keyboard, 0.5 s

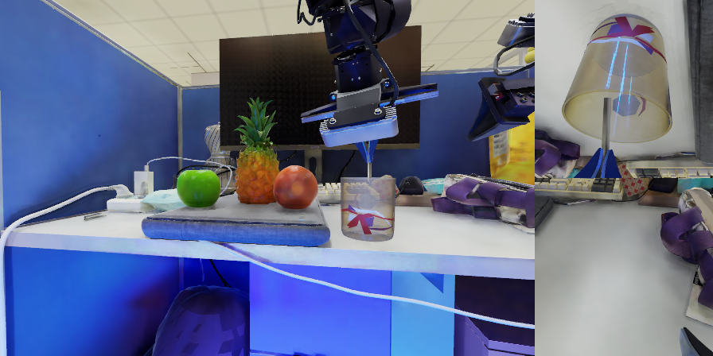R 307 -50 306, 1 43 90, 100 0 -1, 87. L 150 -26 364, 29 88 37, -88 10 46, 3. Camera 99, 0 2 100, 100 0 0

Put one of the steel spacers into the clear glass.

L> d9 f29 w11 x3
